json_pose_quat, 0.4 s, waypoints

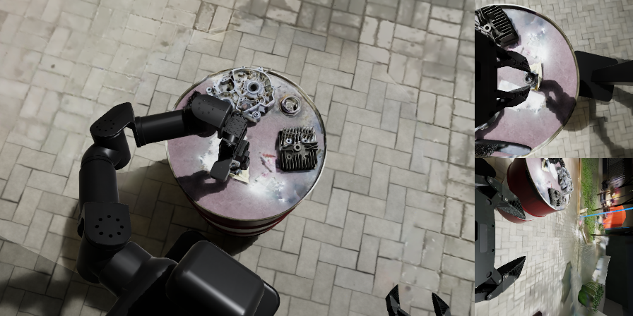R 379 -436 209, 75 33 -58, 40 -92 0, 95. L 393 185 70, -10 -5 -99, -22 98 -3, 40. Camera 140 -14 1320, 21 16 -96, 59 -81 0
{"right": {"position": [0.379, -0.436, 0.209], "rotation": [0.094, -0.869, -0.181, -0.451], "gripper": 0.095}, "left": {"position": [0.393, 0.185, 0.070], "rotation": [0.054, 0.109, -0.992, 0.020], "gripper": 0.040}}

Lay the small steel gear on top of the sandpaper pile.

{"left": {"position": [0.397, 0.183, 0.071], "rotation": [0.051, 0.111, -0.992, 0.022], "gripper": 0.000}}
